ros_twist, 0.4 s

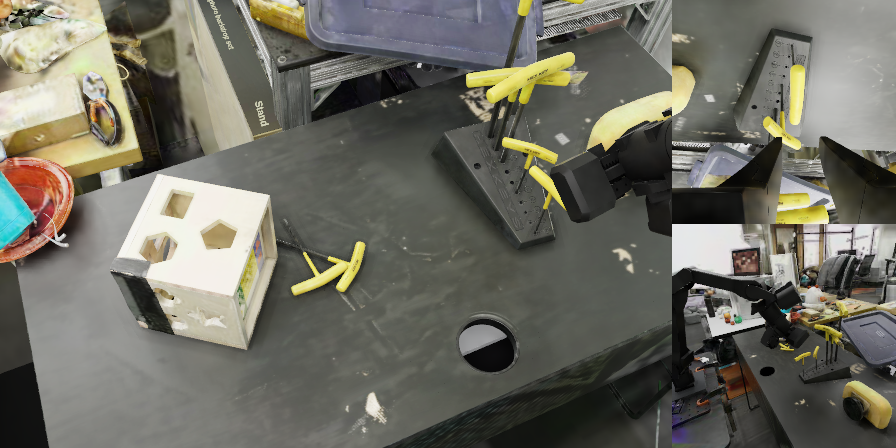R 402 -197 188, 52 4 -85, -9 100 0, 23. Camera 95 264 783, 51 -24 -83, -42 -91 0

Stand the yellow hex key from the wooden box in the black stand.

twist: {linear: {x: -0.001, y: 0.000, z: 0.005}, angular: {x: 0.00, y: 0.00, z: 0.00}}
gripper: {position: 0.024}
